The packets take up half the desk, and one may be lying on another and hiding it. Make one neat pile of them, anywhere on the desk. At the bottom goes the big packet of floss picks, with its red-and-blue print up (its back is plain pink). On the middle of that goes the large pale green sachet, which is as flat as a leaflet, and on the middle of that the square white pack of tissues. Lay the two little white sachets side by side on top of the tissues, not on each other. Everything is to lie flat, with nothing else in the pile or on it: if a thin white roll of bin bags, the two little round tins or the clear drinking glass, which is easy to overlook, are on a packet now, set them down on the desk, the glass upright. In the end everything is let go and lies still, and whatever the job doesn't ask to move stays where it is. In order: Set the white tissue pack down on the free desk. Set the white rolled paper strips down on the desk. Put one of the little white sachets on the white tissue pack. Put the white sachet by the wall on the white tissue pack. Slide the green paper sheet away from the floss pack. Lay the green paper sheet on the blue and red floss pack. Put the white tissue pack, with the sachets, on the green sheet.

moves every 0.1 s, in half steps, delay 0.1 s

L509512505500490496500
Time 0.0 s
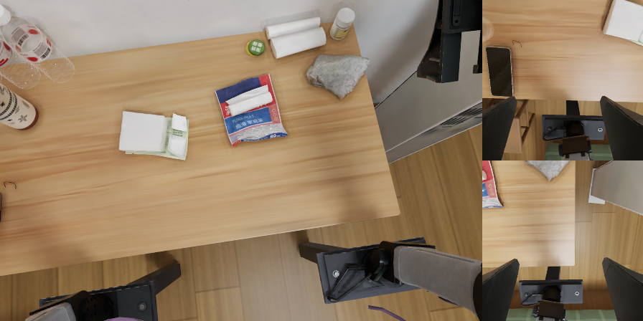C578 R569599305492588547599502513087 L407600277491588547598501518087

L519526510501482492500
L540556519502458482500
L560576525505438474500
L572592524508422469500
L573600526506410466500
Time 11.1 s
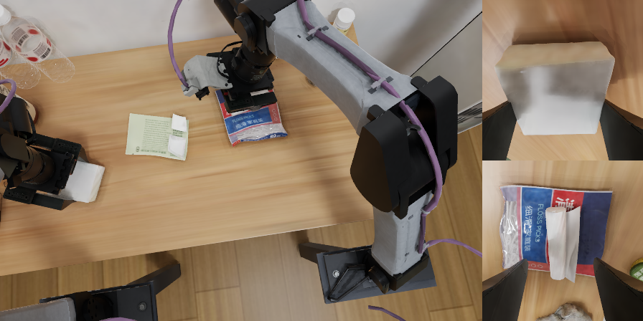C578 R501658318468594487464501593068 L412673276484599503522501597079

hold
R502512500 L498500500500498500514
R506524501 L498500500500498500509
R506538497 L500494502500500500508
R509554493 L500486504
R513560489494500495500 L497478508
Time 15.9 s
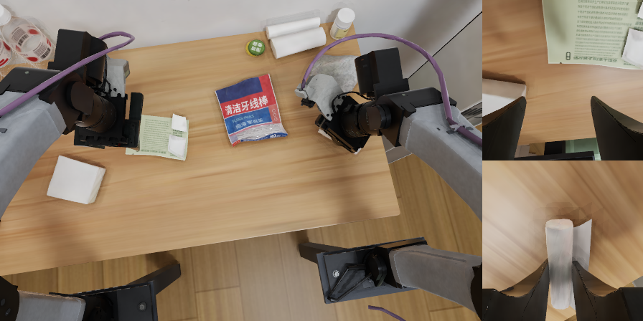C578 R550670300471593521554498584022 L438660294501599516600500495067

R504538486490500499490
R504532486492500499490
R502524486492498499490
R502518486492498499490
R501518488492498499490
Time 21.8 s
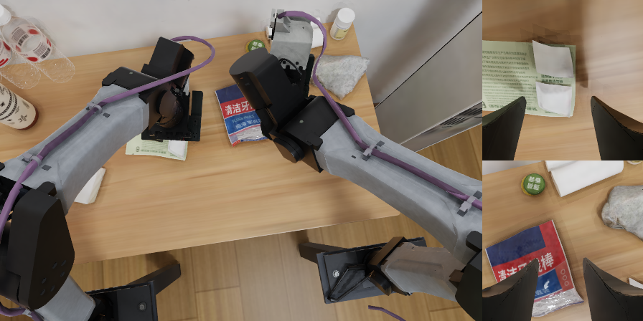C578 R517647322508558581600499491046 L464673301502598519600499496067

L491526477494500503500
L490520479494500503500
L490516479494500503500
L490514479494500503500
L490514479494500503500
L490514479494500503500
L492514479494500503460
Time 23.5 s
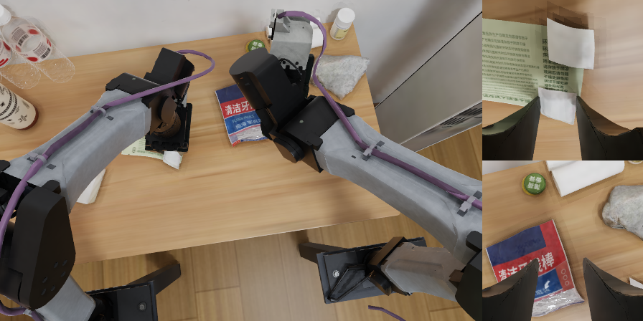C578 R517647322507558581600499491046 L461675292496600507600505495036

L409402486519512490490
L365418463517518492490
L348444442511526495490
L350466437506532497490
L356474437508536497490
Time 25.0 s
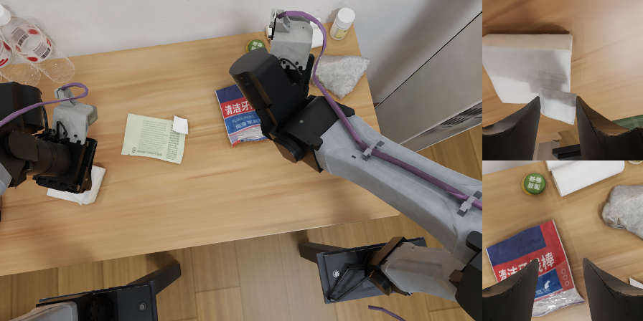C578 R517647322507558581600499491046 L419663275504599514597500476036

L497492506
L499494508
L499494508
L499494508
L499494508
L499496506
L500498504
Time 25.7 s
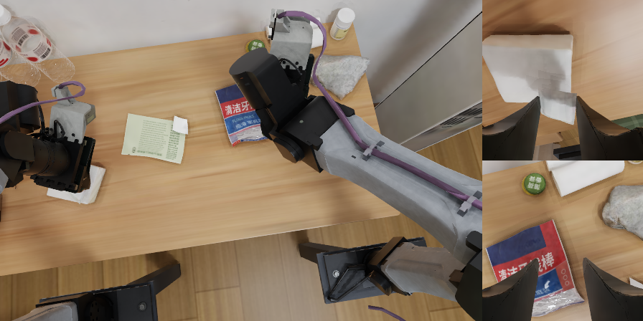C578 R517647322507558581600499491046 L419662275504599515597500476036

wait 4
L494510499
L488522501
L488530499
L493540493
L498548482492504499490
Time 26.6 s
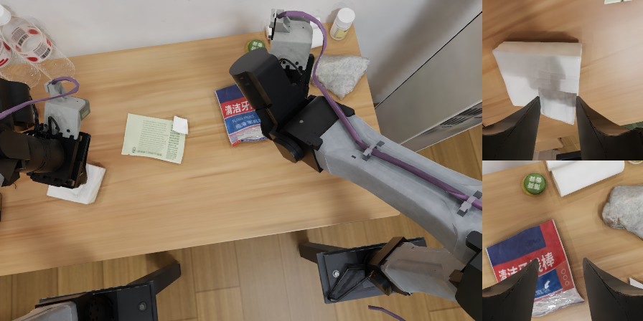C578 R517647322507558581600499491046 L417662279503598520597502478036

L503552476488504497490
L503542476488502497490
L502534478488502497490
L502528478490502499490
L504528478490502499490
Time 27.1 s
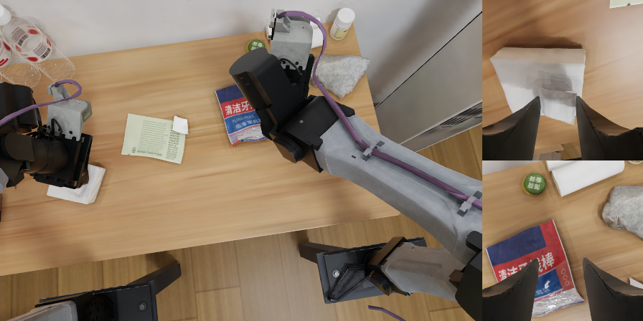C578 R517647322507558581600499491046 L416665278503598519597501477036

L504528478490502499490
L504528478490502499490
L504522482492502499490
L501512492
L500506498
hold
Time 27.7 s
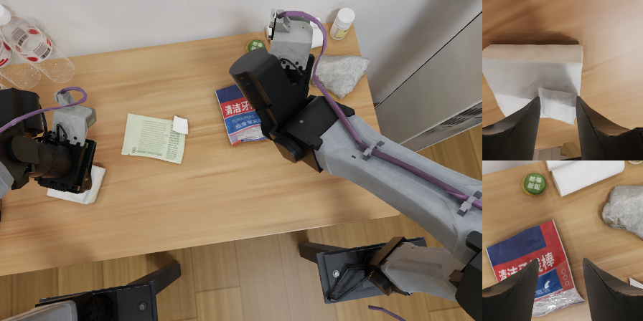C578 R517647322507558581600499491046 L417668276504599516597500477036

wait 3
L502500502
L503500508
L503500512
L502498516
L502496516
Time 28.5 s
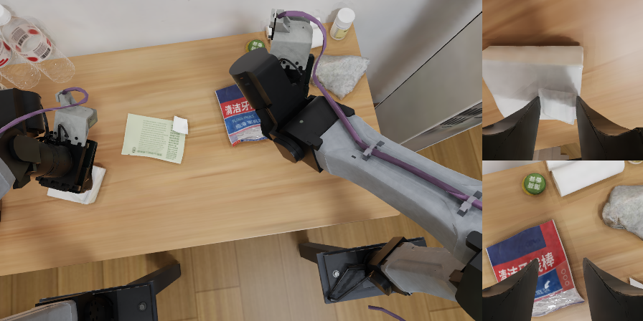C578 R517647322507558581600499491046 L417669276504599515597499476036

L502494516
L502492516502498500524
L500492516502498500524
L500492514502498500521
L501494508
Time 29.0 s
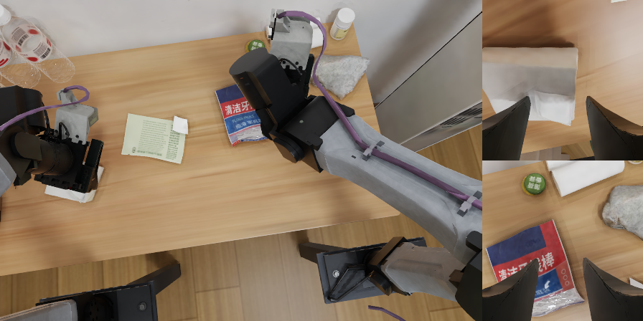C578 R517647322507558581600499491046 L417669277504599514597499476058

L501492508
L499494506
L500494504
L497490508
L496482514
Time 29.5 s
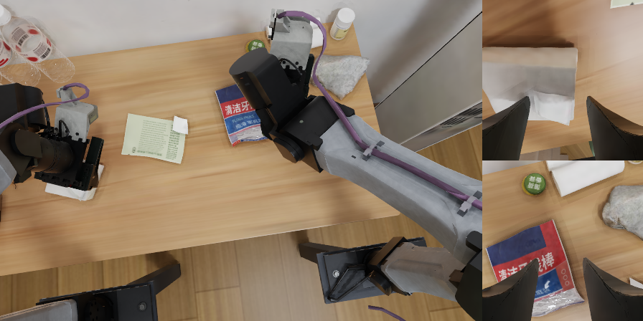C578 R517647322507558581600499491046 L417668278504599515597499477058

L497466512
L497452508
L524448521504498500500
L548444540506494501500
L593466565506488501500
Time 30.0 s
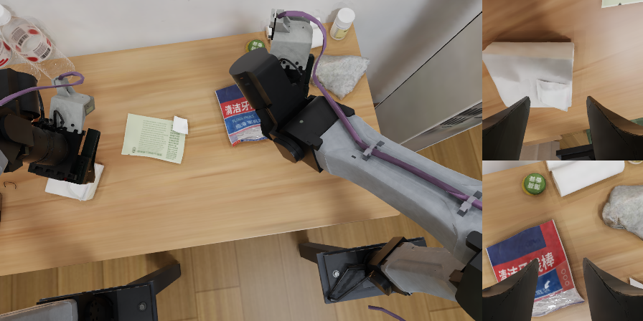C578 R517647322507558581600499491046 L421660281505599513597498476058

L621492582504480502500
L639520584500472502500
L639530586500466502500
L631532589502464502500
L627536591504464502500
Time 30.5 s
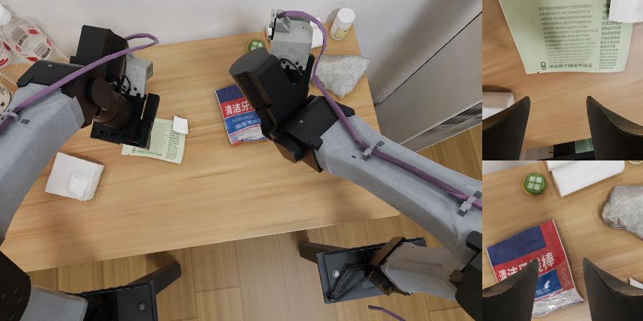C578 R517647322507558581600499491046 L451663300504599514598498483058

L593530569504468502500
L561524545502474504500
L523510525502480504500
L502502516504488504500
L491500507502492504500
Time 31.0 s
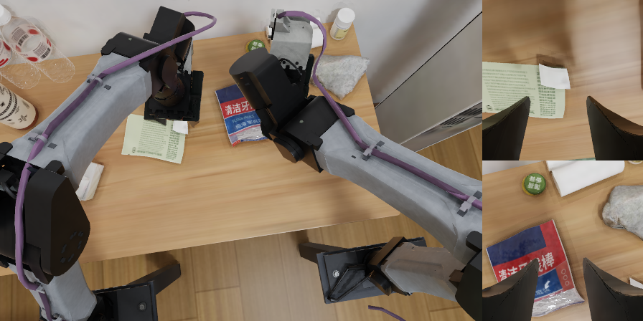C578 R517647322507558581600499491046 L466668309503599515600498495058

L489500505502496504500
L489500505
L490500503
L492500503
L494500501
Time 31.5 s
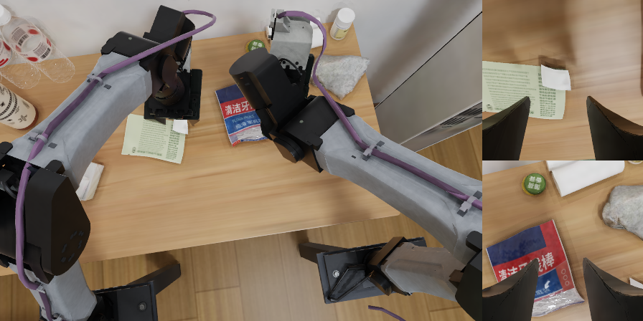C578 R517647322507558581600499491046 L466667309501599516600499496058

hold
hold
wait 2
L498510496
L497520494
L497532492
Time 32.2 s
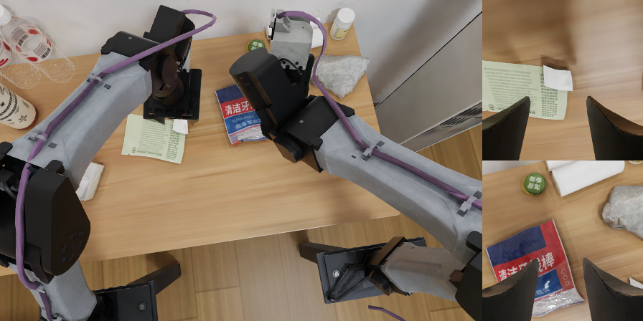C578 R517647322507558581600499491046 L465667310501599517600500496058

L496546483
L494548481494500501500
L494548481494500501500
L494542483494500501500
L494536483494500501500
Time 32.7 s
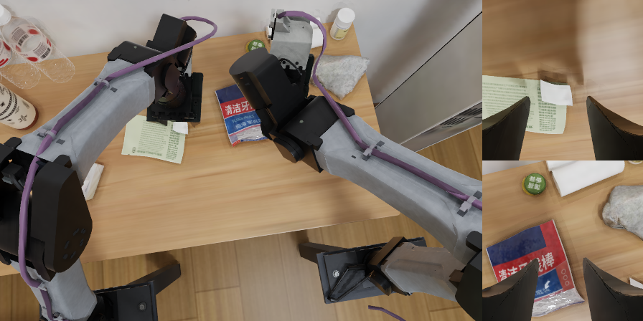C578 R517647322507558581600499491046 L465673310501598518600500496058

L496526483
L496520485
L496516485
L496516485
L496516485
L496516485
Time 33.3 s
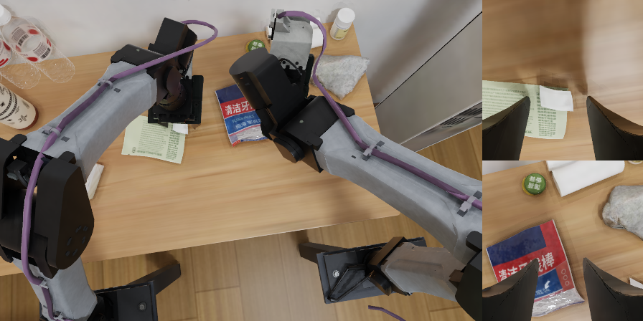C578 R517647322507558581600499491046 L465675310501599517600500496058

L495512487496500502460
L497508492498500500460
L503508490496500498460
L505508489496500496471
L505508491496500496471
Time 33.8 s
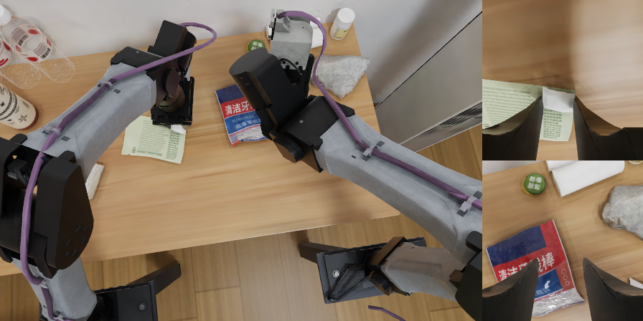C578 R517647322507558581600499491046 L463676310498598517600503497030

L505508491496500496471
L507490489
L507472489
L505444491
L504416496
L495374509509490493490
L484342516517480492490
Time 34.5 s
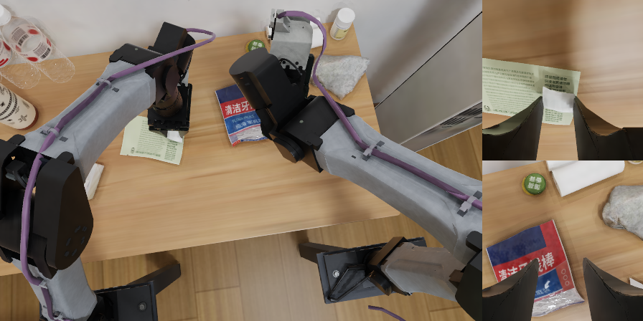C578 R517647322507558581600499491046 L462671304496600507600505497030

L465314510521468492490
L451300510523460493490
L434306499523456493490
L421322489523452495490
L402356475521436496490
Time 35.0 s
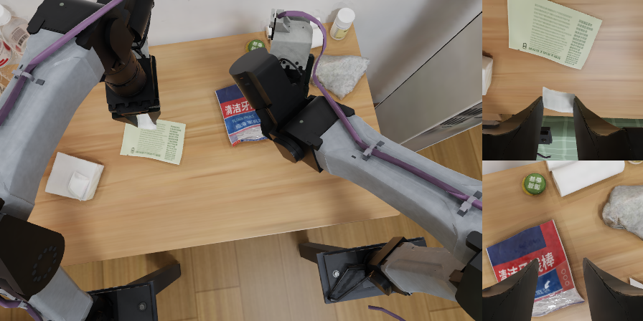C578 R517647322507558581600499491046 L452643301495600507598504518030

L391384467520424500490
L378426456518412502490
L371456451516408504490
L372504441512412503490
L378540444509416505490
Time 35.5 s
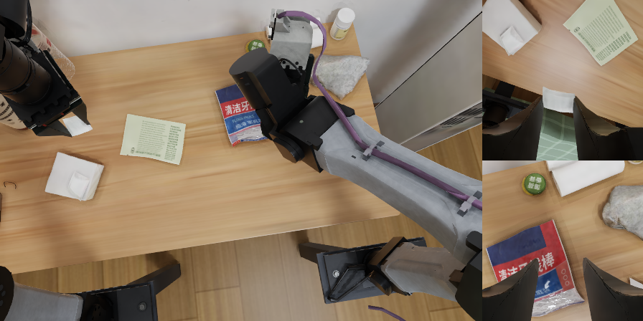C578 R517647322507558581600499491046 L425630291490599508571501570030

L396576444506428505490
L407598447504438504490
L423606453504450504490
L432608458502456504490
L453576469504468504490
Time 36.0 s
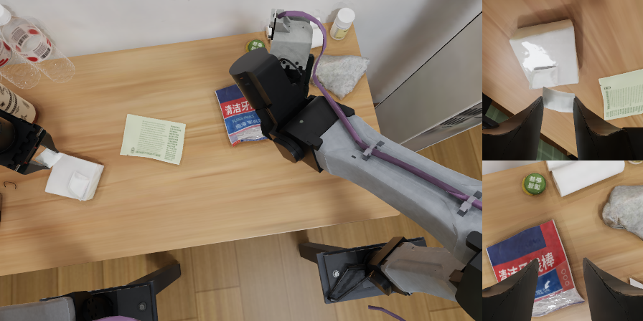C578 R517647322507558581600499491046 L406656282487599504536502593030

L466548478502476504490
L479516490502488504490
L486500496502492504490
L490496499
L490494499
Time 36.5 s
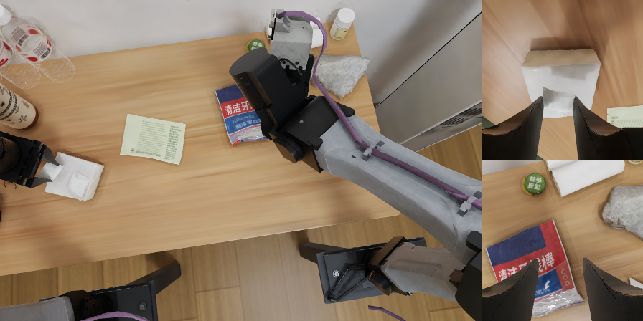C578 R517647322507558581600499491046 L403662279486599503528501596030

L490494499
L490494499
L492494499
L494494499
L496494500
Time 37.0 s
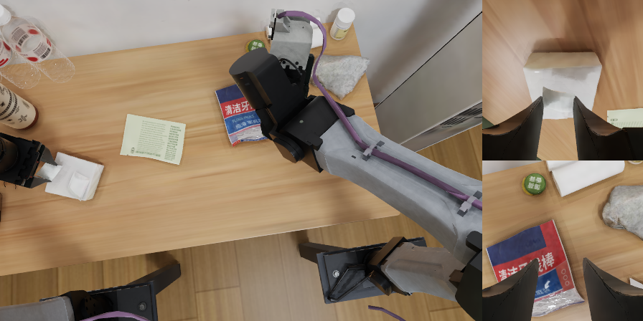C578 R517647322507558581600499491046 L402662279485599502526502596030

L498494502
L500494502
L500494502
L500496502
L500496502
L500496502
L500496502
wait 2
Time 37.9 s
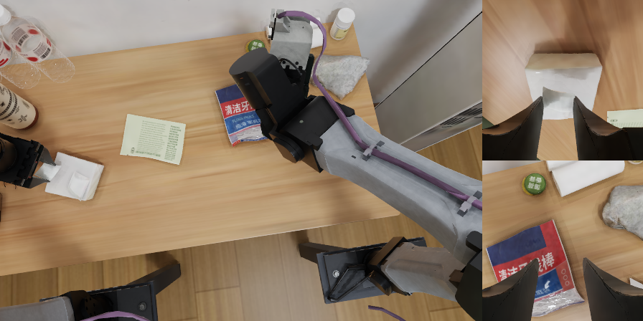C578 R517647322507558581600499491046 L402662279484599502526502597030

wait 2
L502510498502498500490
L505520494502494500490
L507528491498494498490
L509530489496494498490
L507530493
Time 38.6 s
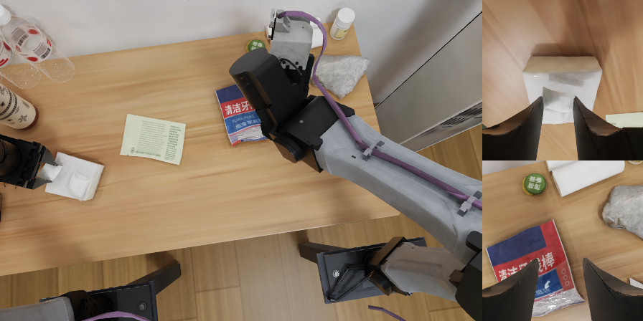C578 R517647322507558581600499491046 L402664279483599505524500597030

L507532491
L507524493
L505518493494500497490
L505516493494500497490
L505516493494502497490
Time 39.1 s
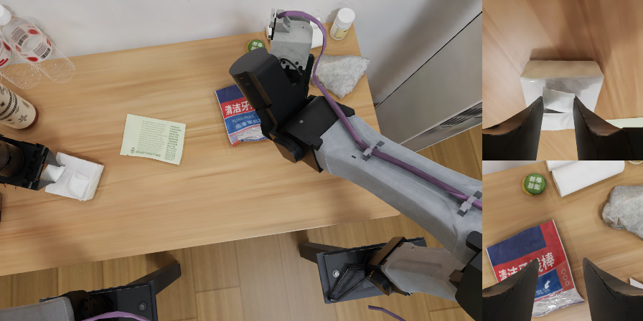C578 R517647322507558581600499491046 L402666279483598505523499597030

L505516493494502497490
L505516493494502497490
L505516493494500497490
L505512494
L502508496
L502504500
hold
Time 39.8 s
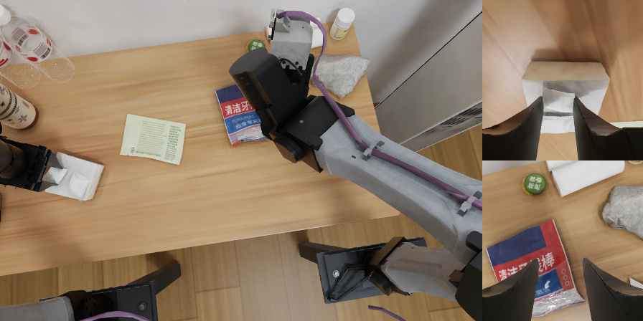C578 R517647322507558581600499491046 L402668278484599503523501597030

hold
hold
hold
L500500500500500500524
L500500500500500500524
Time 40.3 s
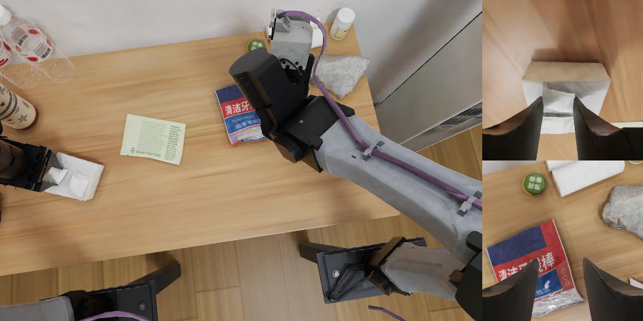C578 R517647322507558581600499491046 L402668278484599503523501597031

L500500500500500500521
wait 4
L500494502
L497490506
L497486510
L494482513
L492462517
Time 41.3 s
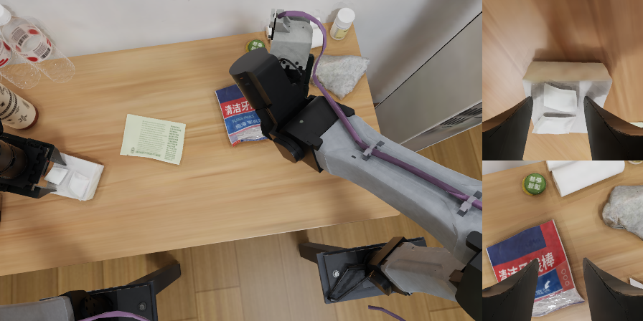C578 R517647322507558581600499491046 L402668278485599501523502597052

L492446517
L513434514502510504500
L533428508499518508500
L579440493488538515490
L613452483482554520490
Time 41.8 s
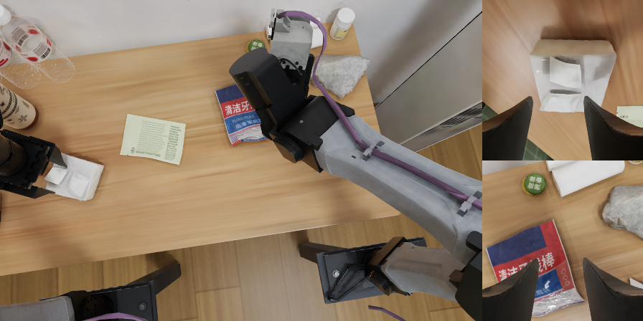C578 R517647322507558581600499491046 L409661275485599493532512594049

L626464468477564524487
L623472460477566526493
L604476449480566532500
L591480442484566536500
L576490434485566541500
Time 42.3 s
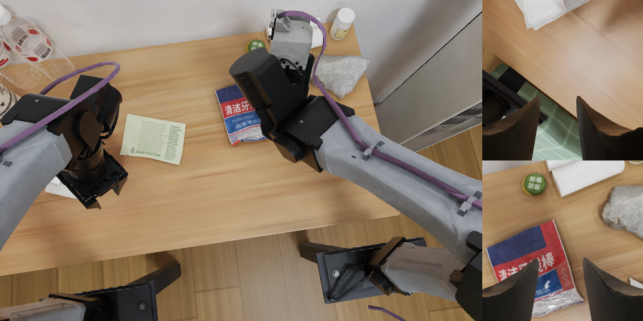C578 R517647322507558581600499491046 L438657263464592485571537560037

L565500427483566540500
L550512429489568543500
L542518434497568544500
L533520439501570544500
L531522443503570545500
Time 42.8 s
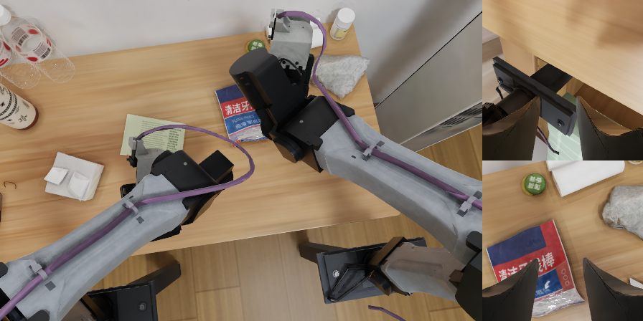C578 R517647322507558581600499491046 L452660247437577504577563513037

R484502496 L531516453507572543500
R469502492502502498500 L537510460512572540500
R425508485504504498500 L542504469516574536500
R393512484508508499500 L545502473520574535500
R368518479512510501500 L548514471521576531500
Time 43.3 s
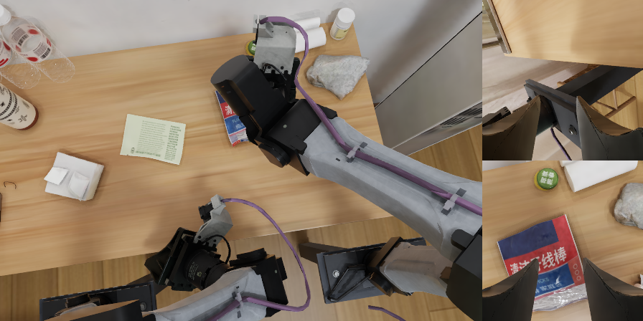C578 R505648319506558581600497495046 L459664235430555544552583478037

R361520480516514502500 L552526466521578527500
R361522482518516504500 L548534465524578521500
R361524482520518504500 L544538467524578515500
R361528484519518506500 L538542466525578513500
R359530484521518506500 L530544465526578517500
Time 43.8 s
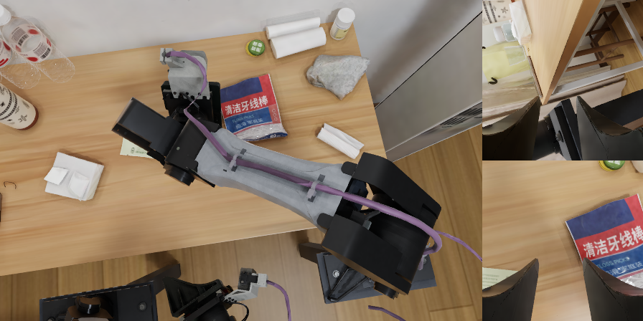C578 R477654313509554584600494494046 L466671227454537581522593470037

R365534487521518508500 L521536472522562515500
R371536487521516508500 L516526480515546508500
R404528493519514510500 L515512492508524501500
R432522498517512512500 L510502499504512498500
R469508507513510510500 L506500501502506498500
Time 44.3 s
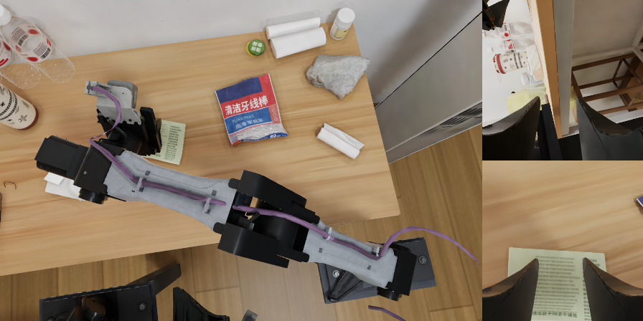C578 R449662307513547587599494488046 L469677222483525595503597476037

R489502511511508507500 L506500499
R503502510508506503500 L504498498
R505506507506504499500
R505508507504504498500
R505508507504504498500
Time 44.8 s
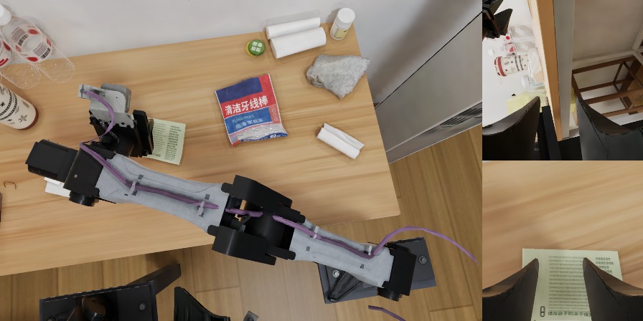C578 R447661308513544589599499486046 L470677222485524596503597476037

R504508504
R504510504
R504506502
hold
hold
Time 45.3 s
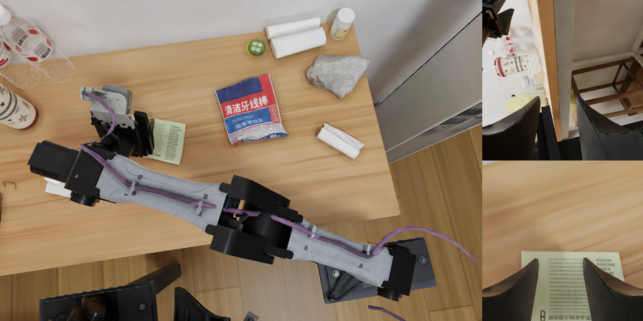C578 R447662309514543589599499484046 L470677222485524596504597476037

hold
R501506512
R499514524
R500524536
R507536549499502494500
R515548546497502492500
R510554535497500494500
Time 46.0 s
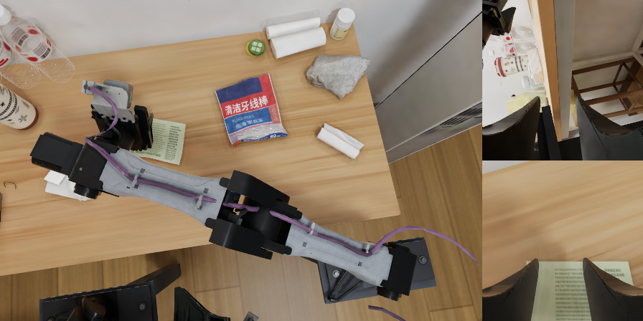C578 R446666314515542590599501483046 L470677222485524596504597476037

R508548519497498494500
R510556503493496489500
R512558499493498489500
R514556498493498489500
R512544499493498491500
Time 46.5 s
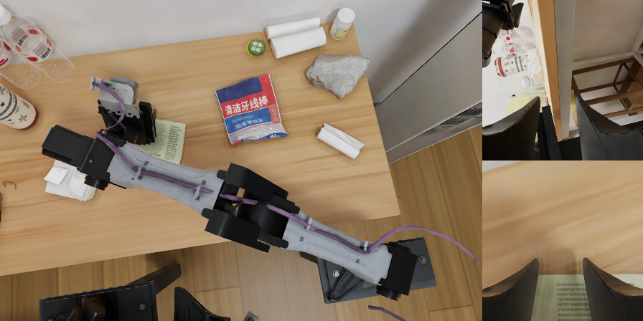C578 R446671317515541590599502483046 L470677222485524596504597476037

R512532499495498493500
R510526499495498493500
R512524499495498493500
R509520495495498493500
R507520489495498493500
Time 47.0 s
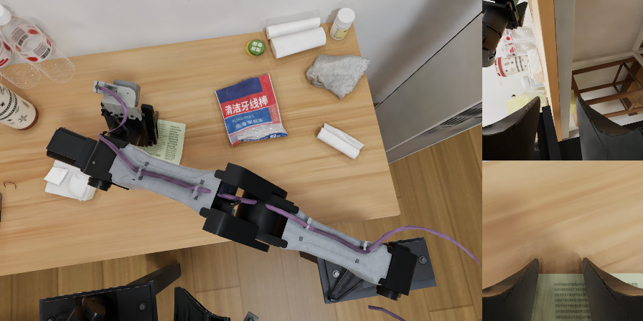C578 R446673317515541590599501483046 L470677222485524596504597476037

R504514484494498495500
R502514480496498496500
R497512473494496499500
R496512467492494499500
R491512455490490499500
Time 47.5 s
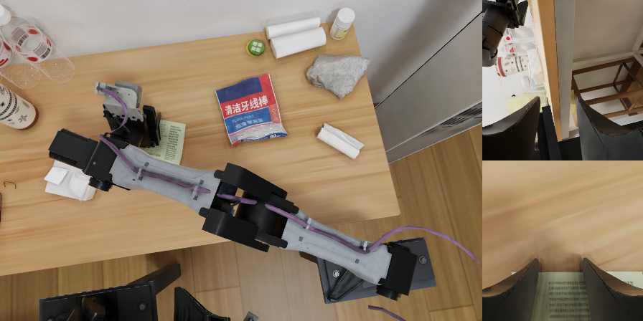C578 R447673316516541590598500482046 L470677222485524596504597476037

R488512444484484500500
R481514423478472500500
R474514407472462499500
R474514392468454496500
R473514384466450494500
